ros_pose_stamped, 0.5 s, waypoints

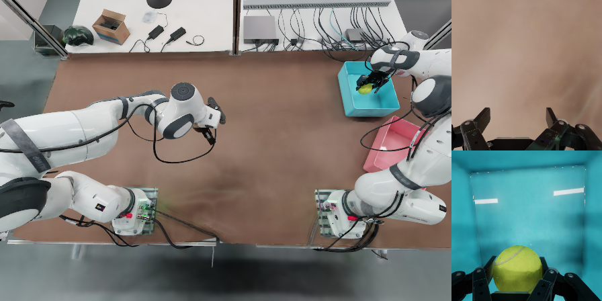R 647 -745 64, -3 3 -100, -7 -100 -3, 66. L 296 136 212, 7 -11 -99, -86 -51 0, 84. Camera -70 29 1035, 33 2 -94, 1 -100 -2
right_pose: {position: {x: 0.6469, y: -0.7452, z: 0.0641}, orientation: {x: -0.999, y: 0.037, z: 0.015, w: 0.016}}
right_gripper: {position: 0.0662}
left_pose: {position: {x: 0.2965, y: 0.1355, z: 0.2118}, orientation: {x: 0.868, y: -0.492, z: 0.055, w: 0.030}}
left_gripper: {position: 0.0844}

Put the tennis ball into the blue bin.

right_pose: {position: {x: 0.6605, y: -0.7617, z: 0.0405}, orientation: {x: -0.999, y: 0.037, z: -0.001, w: 0.002}}
right_gripper: {position: 0.0259}
left_pose: {position: {x: 0.2964, y: 0.1353, z: 0.2117}, orientation: {x: 0.868, y: -0.493, z: 0.054, w: 0.030}}
left_gripper: {position: 0.0850}
